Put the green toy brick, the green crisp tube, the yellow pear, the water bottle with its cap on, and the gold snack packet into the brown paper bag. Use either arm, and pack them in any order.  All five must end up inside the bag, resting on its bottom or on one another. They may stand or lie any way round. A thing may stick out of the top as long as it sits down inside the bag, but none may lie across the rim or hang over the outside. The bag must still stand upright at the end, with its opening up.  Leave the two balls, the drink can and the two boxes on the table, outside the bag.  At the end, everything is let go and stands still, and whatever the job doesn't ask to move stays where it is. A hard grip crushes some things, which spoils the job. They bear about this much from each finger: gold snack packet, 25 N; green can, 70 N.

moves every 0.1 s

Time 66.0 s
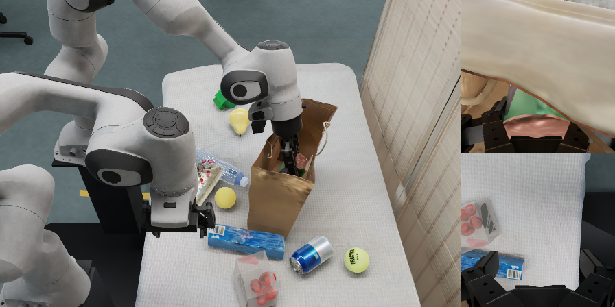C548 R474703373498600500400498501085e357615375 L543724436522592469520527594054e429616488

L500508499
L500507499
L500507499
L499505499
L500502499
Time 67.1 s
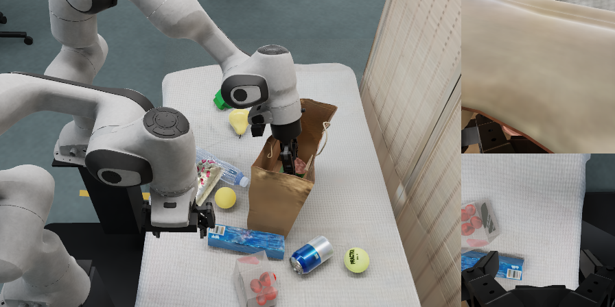C548 R474703373498600500400498501085e357615375 L543726436522592468521527594066e430617488

L506481509500500500512
L507467513
L508461514
L508464513
L506472512
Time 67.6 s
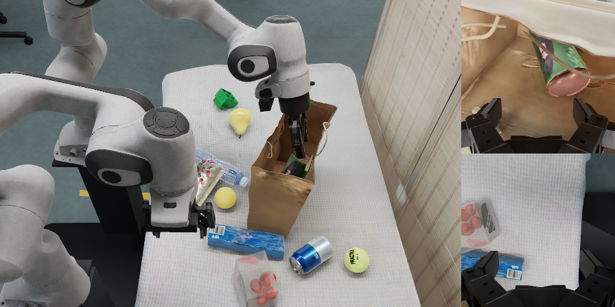C548 R474703373498600500400498501085e357615375 L547709442522592468521528594074e425614490

L504475508499495501500
L502473504497491502500
L498472503495488504500
L498474504494485505500
L497474507494483505500
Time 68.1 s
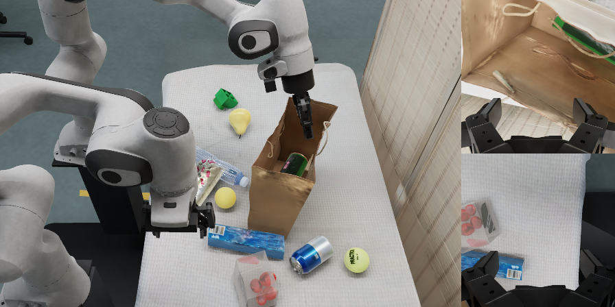C548 R474703373498600500400498501085e357615375 L549697444524591465502535594074e421612492

L494474507494483505500
L489478512493484505500
L486482516493484505500
L481492519493484505500
L478496518493484505500
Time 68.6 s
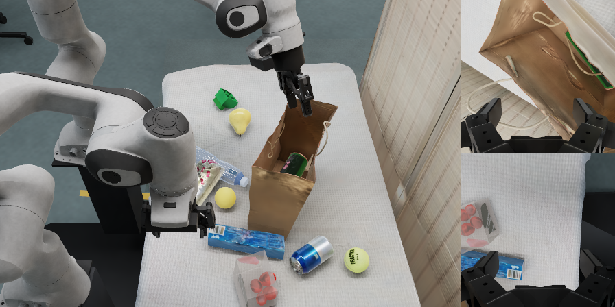C548 R474703373498600500400498501085e357615375 L542686451528588462467546582074e410609495

L477505518492484505500
L478508518492484505500
L479512516493484506500
L480513516493484506500
L480514514492485505500
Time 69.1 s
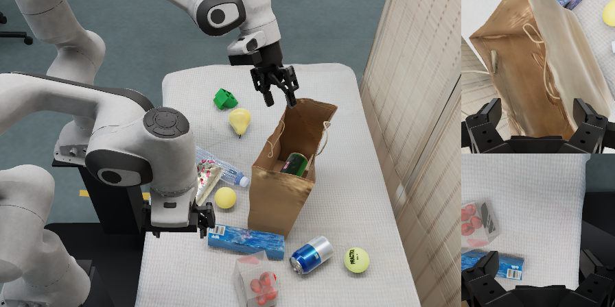C548 R474703373498600500400498501085e357615375 L532691460531585458440552560074e399607498

L479516514492485505500
L479517513492485506500
L481517513492485506500
L482517513491485506500
L481518512491485506500
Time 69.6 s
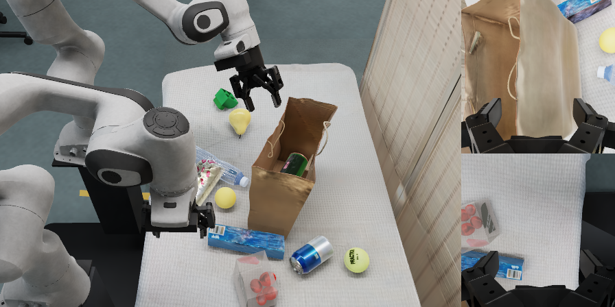C548 R474703373498600500400498501085e357615375 L522699467535582454420552531074e392607499

L481518510491485506500
L481519510491485506500
L481520510491486507500
L482519510491486507500
L483519509491486507500
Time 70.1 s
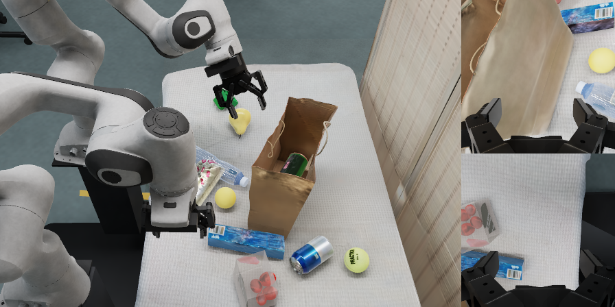C548 R474703373498600500400498501085e357615375 L514709472538578451410544502074e387607500

L482519508491486507500
L482521508490486507500
L482520508490486507500
L483521507490486507500
L483520506490487507500
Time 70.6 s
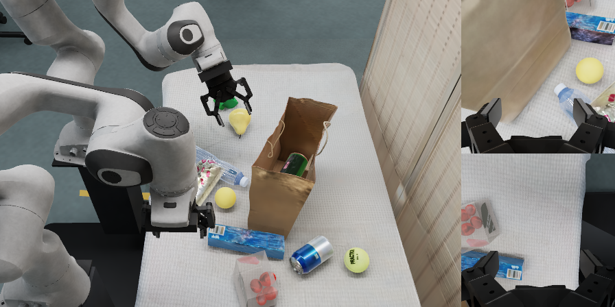C548 R474703373498600500400498501085e357615375 L505721477541574447409527468074e386608502

L483520505490487507500
L483521506490487508500
L484522505490487508500
L484522504489487508500
L484522503489488508500
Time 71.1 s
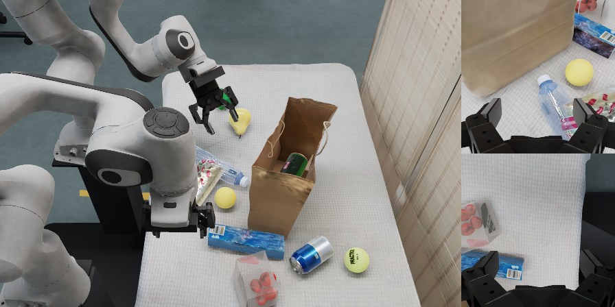C548 R474703373498600500400498501085e357615375 L496732480544570444419505442074e389607503

L484522503489488508500
L485522504489488508500
L484522503489488508500
L491512501494494504500
L493511500495495503500
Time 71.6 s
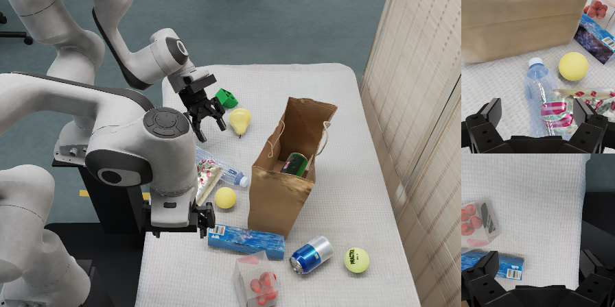C548 R474703373498600500400498501085e357615375 L489742482546567442431487429074e394607503

L493511500493492505500
L489516501493493506500
L494508500496497502500
L497505500496497502500
L495506499496496503500
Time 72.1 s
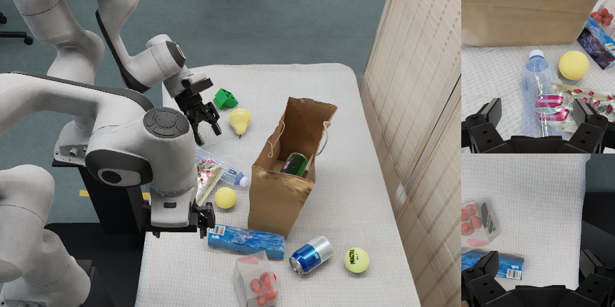C548 R474703373498600500400498501085e357615375 L486747482548565441441474424074e399607503

L494508500496497503500
L496506500496497502500
L496505500497497502500
L496506499497497502500
L496505498497497502500
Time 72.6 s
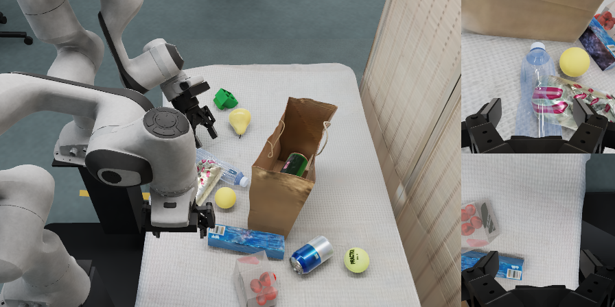C548 R474703373498600500400498501085e357615375 L483750482549564440447467422074e402608503

L498504499498499501500
hold
hold
hold
hold
L490509502
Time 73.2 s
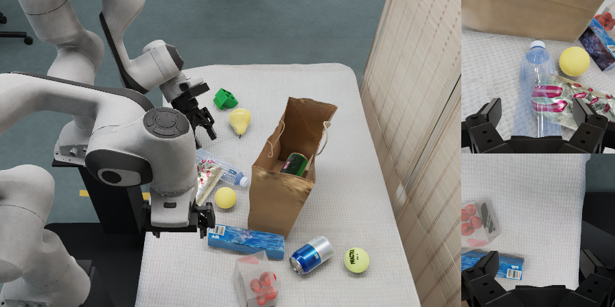C548 R474703373498600500400498501085e357615375 L483751482549563440447466422074e403608503

L481517504
L484515504
L490511502
L492511501
L489514501
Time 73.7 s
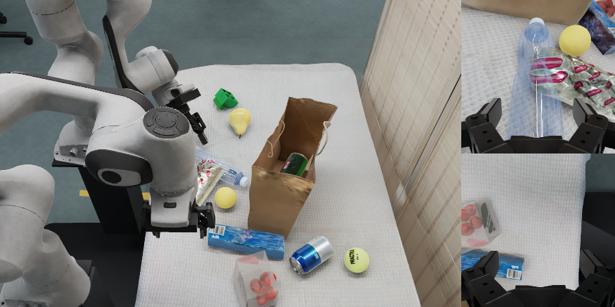C548 R474703373498600500400498501085e357615375 L476758484548563439447466422074e410609504

L492510501
L496507500
L497507499
L498508498
L499507499
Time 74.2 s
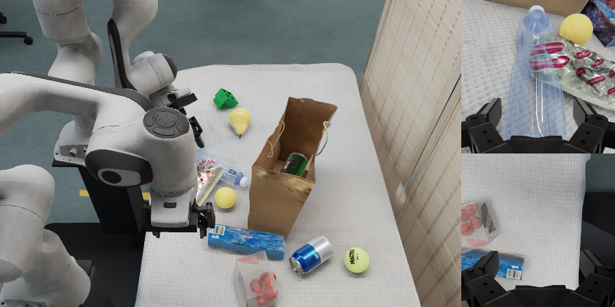C548 R474703373498600500400498501085e357615375 L473762484548563439447466422074e416611503

L499507498
L498507498
L499505498
L500502499
hold
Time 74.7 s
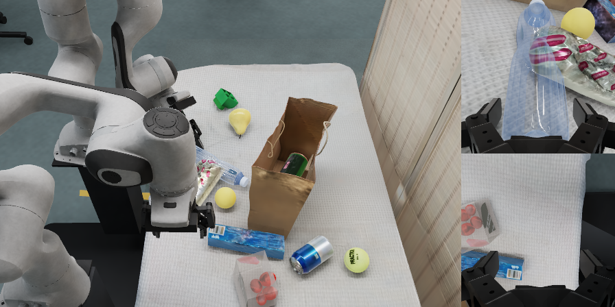C548 R474703373498600500400498501085e357615375 L472765483549563439447466422074e421612503

hold
hold
L500499499500500500461
L501499500500500500461
L500499500500500500465
L500499500500500500474
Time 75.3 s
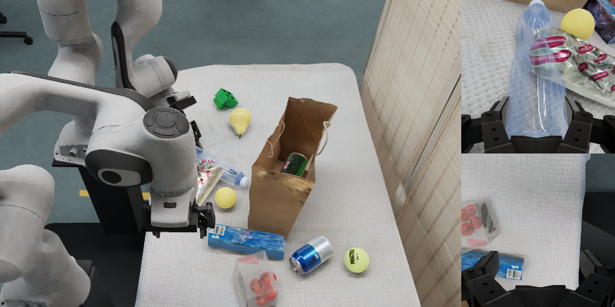C548 R474703373498600500400498501085e357615375 L472765483549563439447466422054e419611503

L504491509500500500480
L509482517500501500481
L513475523506504497481
L511477520511506495490
L510479515513508495490
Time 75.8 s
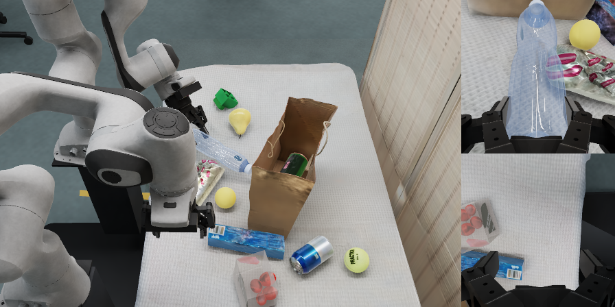C548 R474703373498600500400498501085e357615375 L477755492548567444440478423054e405608505

L510479514514510495490
L512477516514510494490
L513476515514510494490
L511476513514511495490
L512475513514511495490
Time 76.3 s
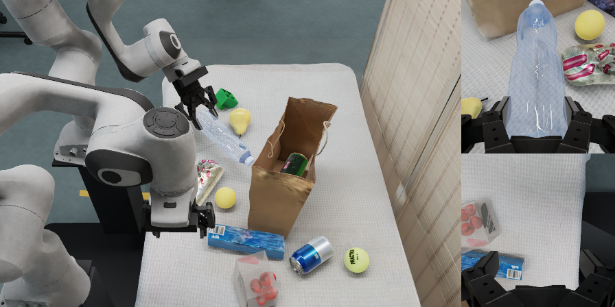C548 R474703373498600500400498501085e357615375 L484743499546576454425505434054e388608504

L513474511513512495490
L513474510513512495490
L513474509513512495490
L513472508513512495490
L512473506513513496490
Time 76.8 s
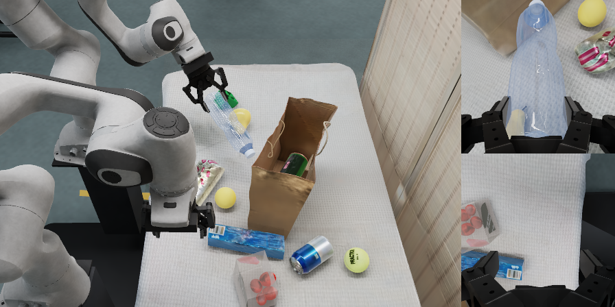C548 R474703373498600500400498501085e357615375 L491729504545581463414528457054e376609501

L513472505513513496490
L514472503512513496490
L513472502512513496490
L513472500512514497490
L513472499512514497490
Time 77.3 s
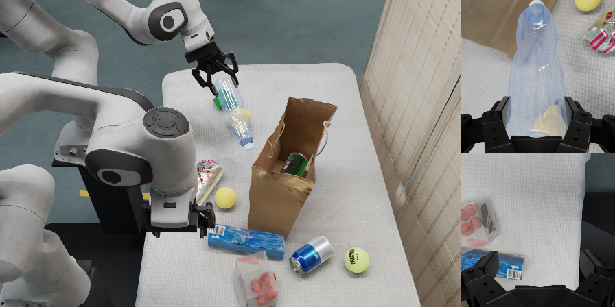C548 R474703373498600500400498501085e357615375 L499714505544585472410542489054e370611497

L514471498511514497490
L514472497511514497490
L513472496511514497490
L514472495512515497490
L513472493511515497490
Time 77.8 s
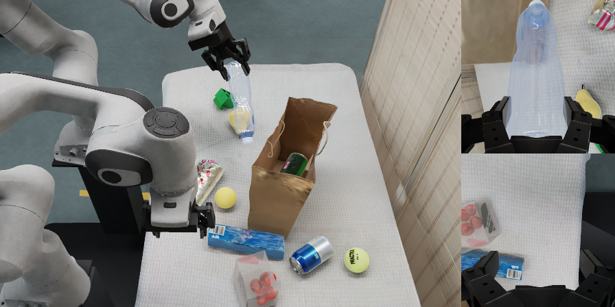C548 R474703373498600500400498501085e357615375 L506700503543587478414547520054e369611495

L514473492511514498490
L514474491511515497490
L514474490511515497490
L514474490511515498490
L514474489511515498490
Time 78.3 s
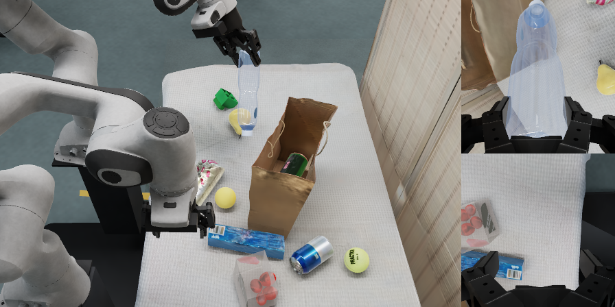C548 R474703373498600500400498501085e357615375 L514684496544589485429544555054e370611494

L515474487511514498490
L514476486511514497490
L514477485511515497490
L514477485511515498490
L514477485512515498490
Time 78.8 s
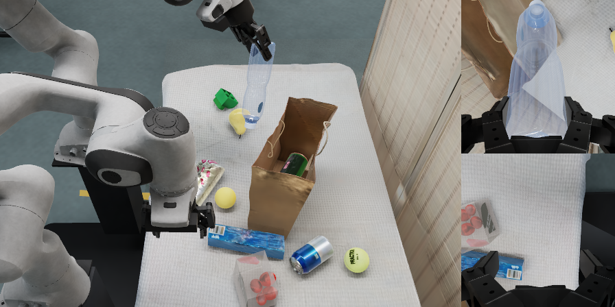C548 R474703373498600500400498501085e357615375 L521671488546588491451534580054e374610494

L514476483512514498490
L514478482511514498490
L514479482512515498490
L515480482512514498490
L513480481512514498490
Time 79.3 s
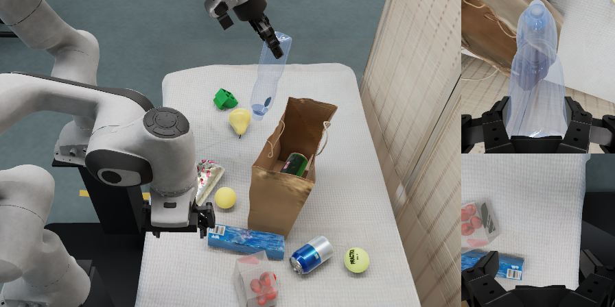C548 R474703373498600500400498501085e357615375 L529659477549587497477516596054e380609494

L514481480512514498490
L514482480512514498490
L514483479513513498490
L514483479513513498490
L514485478514513498490
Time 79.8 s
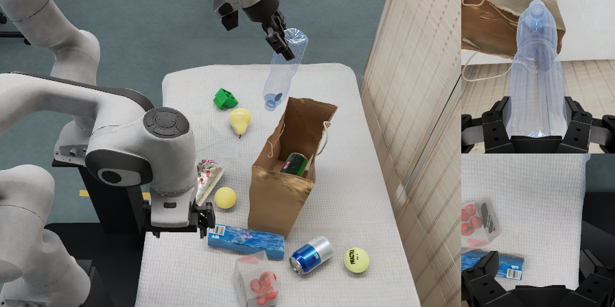C548 R474703373498600500400498501085e357615375 L535649465554584504504493600054e387608493

L515487478514513498490
L515489477514512498490
L514490476514512498490
L514494476514511498490
L515497475515511498490
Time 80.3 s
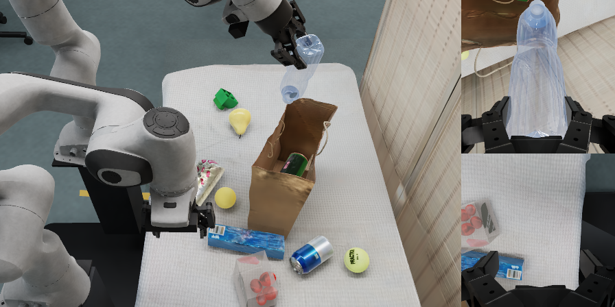C548 R474703373498600500400498501085e357615375 L542644453559580511524470592054e395608491

L515504476515511498490
L514509477515511498490
L511518483516511498490
L509523487516510498490
L506530495510505499490
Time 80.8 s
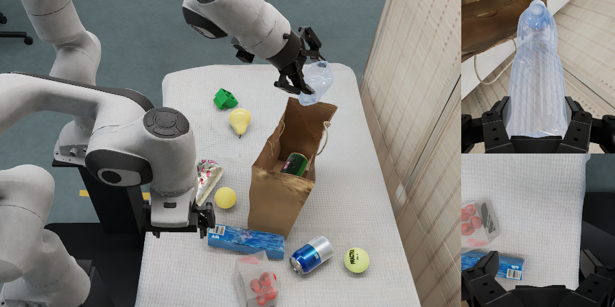C548 R474703373498600500400498501085e357615375 L547653440565574520541444572054e405608489

L505534500503502499490
L504535503501501499490
L503522503
L502522502
L502526504
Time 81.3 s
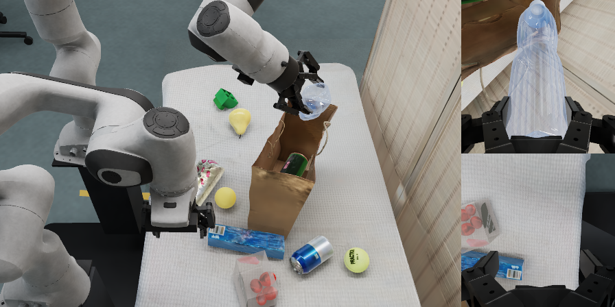C548 R474703373498600500400498501085e357615375 L548667440565573520542443570054e407609489

L502539504
L503527504
L502522504
L501527504
L501539504
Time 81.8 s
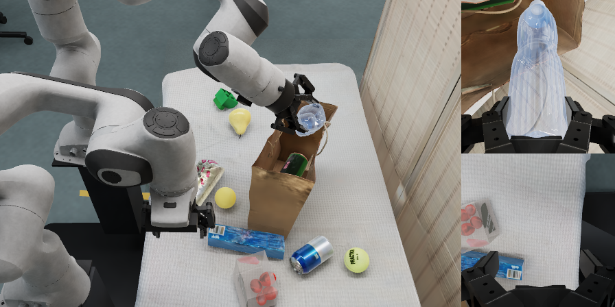C548 R474703373498600500400498501085e357615375 L548681441565573521542443570054e411609489

L503527504
L503522505
L502527505
L502540504
L503525503
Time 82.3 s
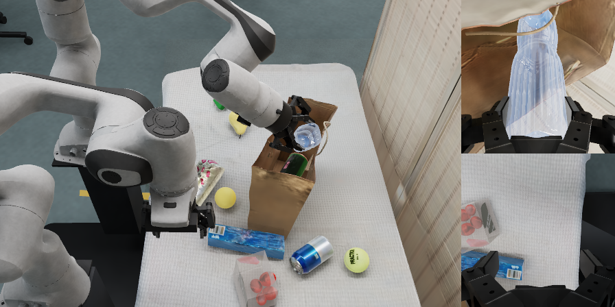C548 R474703373498600500400498501085e357615375 L548698442565573520542443571054e418611490

L503517503
L501516503
L501525504
L502521503
L503512503
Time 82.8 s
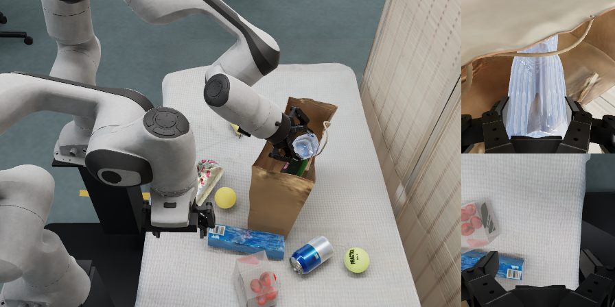C548 R474703373498600500400498501085e357615375 L549708443565573520542443571054e423613490

L501510502
L501510503
L502509503
L502508503
L502508502
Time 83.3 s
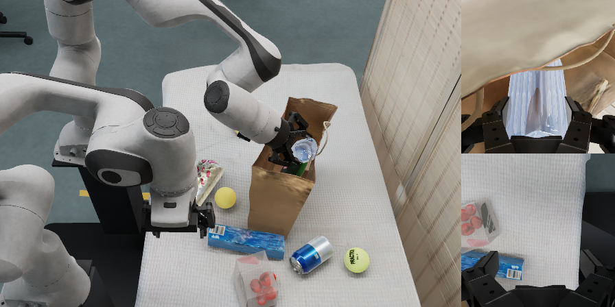C548 R474703373498600500400498501085e357615375 L549712443565573520542443571054e425614490

L502508503
L502505503
L501502502
hold
L501500502
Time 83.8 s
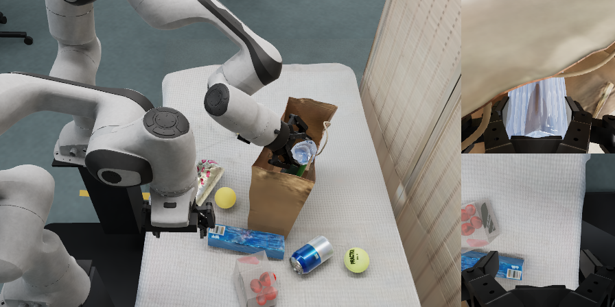C548 R474703373498600500400498501085e357615375 L549714443565573520542443571054e426614490

L501500503
L501500503
hold
hold
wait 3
L500500500500500500518
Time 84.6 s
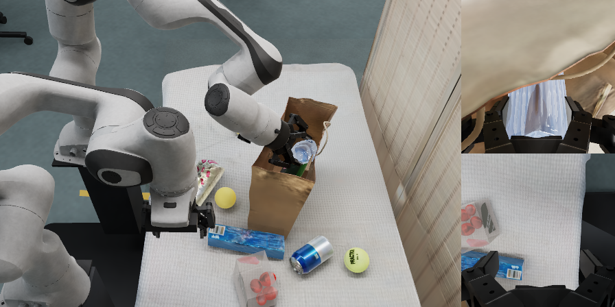C548 R474703373498600500400498501085e357615375 L549714444565573521542442570054e426614490

L500500500500500500518
L499490496500500500518
L498480493500500500510
L496473490
L495474489
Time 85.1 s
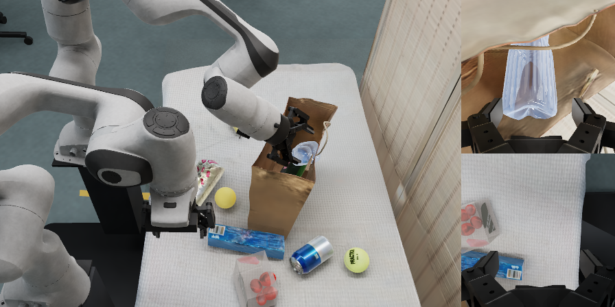C548 R474703373498600500400498501085e357615375 L548706441566572521541442570072e421613490

L495474497499498502500
L495470505497497503500
L489470523494495504500
L483474535491493505500
L480486538492493505500
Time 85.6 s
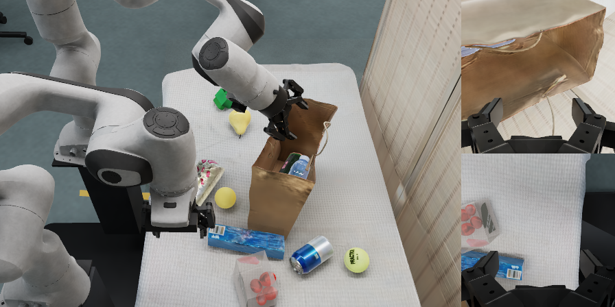C548 R474703373498600500400498501085e357615375 L543691450560577520536451579072e408609491

L483494532493495505500
L484500528494495505500
L491498519496497502500
L490499520496497502500
L487504523495495503500
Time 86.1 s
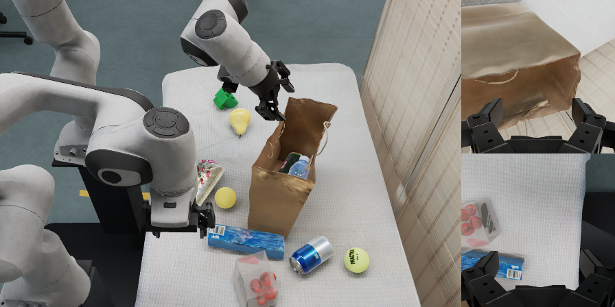C548 R474703373498600500400498501085e357615375 L536690463554582518531461587072e398608492

L485503535494494504500
L490500520496497502500
L490503517496498503500
L488507523495495503500
L485506535494494504500
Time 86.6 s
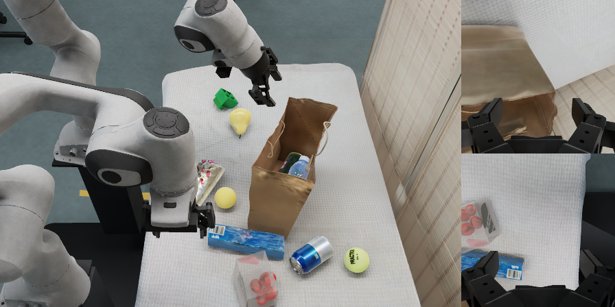C548 R474703373498600500400498501085e357615375 L530692478547587516524470592072e391607494

L489503520497497502500
L491505517497497503500
L489508522496494503500
L485509534495493504500
L490505520497497502500
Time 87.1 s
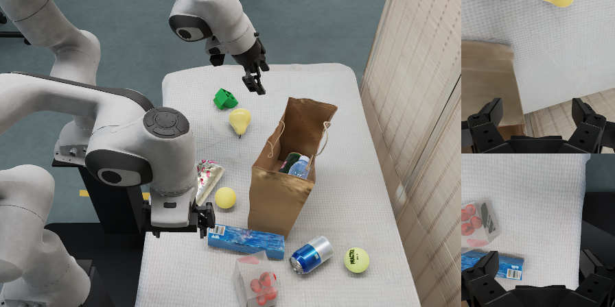C548 R474703373498600500400498501085e357615375 L523695491541590514516477596072e386608496

L491507517496497502500
L490509523495495503500
L485512534495493504500
L490506520498496503500
L491507516498497503500
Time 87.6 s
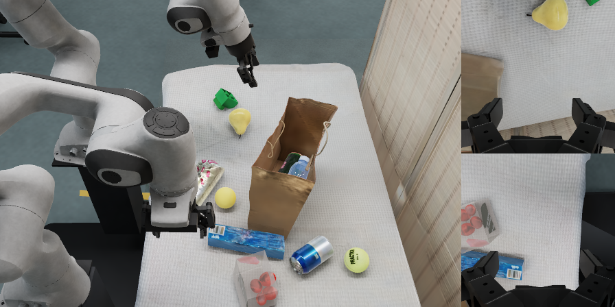C548 R474703373498600500400498501085e357615375 L518700502535593512508484598072e383608498

L490511522496494503500
L487514533495493504500
L492509520497497502500
L492508516498496502500
L490512522497494503500
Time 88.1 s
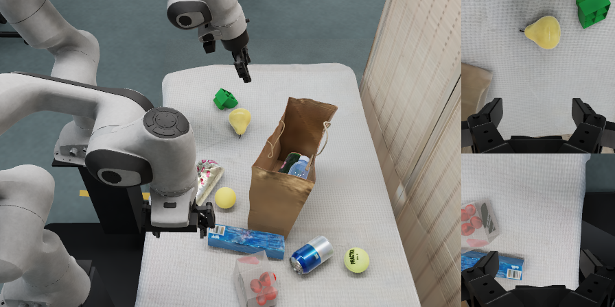C548 R474703373498600500400498501085e357615375 L512705514529595510498490600072e383608499

L486517532496493504500
L493511520497496502500
L494511515498496503500
L492515520497494504500
L488520530497493505500
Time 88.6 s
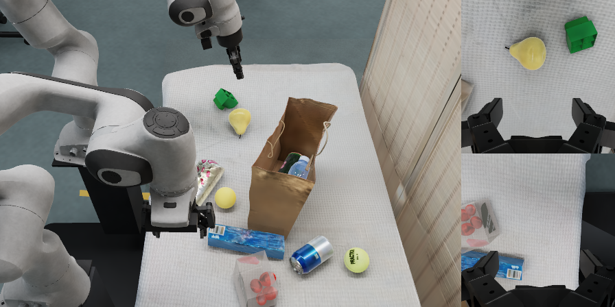C548 R474703373498600500400498501085e357615375 L506713527521598507487496599072e386608500

L494512520498496502500
L495512515498496502500
L492517519497494503500
L488524528497493504500
L495515517498496502500
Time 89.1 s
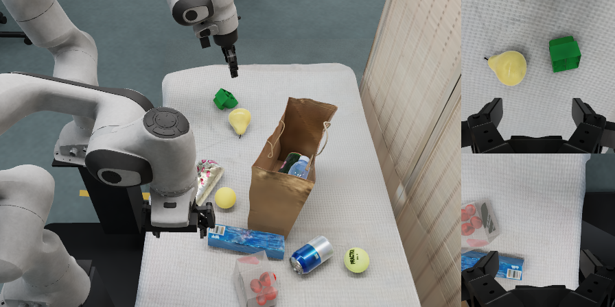C548 R474703373498600500400498501085e357615375 L501722538515599505477499597072e392607503

L496515513499496502500
L494521517498494504500
L491528525497492505500
L497517517498496502500
L498517510499496502500
